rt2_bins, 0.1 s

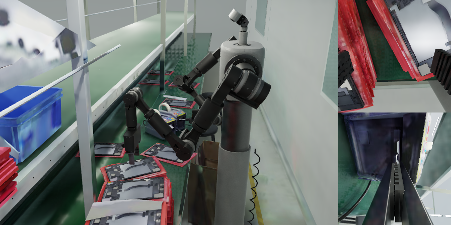R 303 -360 101, 82 -54 -21, 18 -12 98, 0. L 480 426 207, -3 -1 -100, -1 -100 1, 80. Camera 125 1767 930, 13 -93 -34, -99 -14 0

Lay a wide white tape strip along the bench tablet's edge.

0 127 129 128 128 128 128 254 128 128 128 128 128 128 0
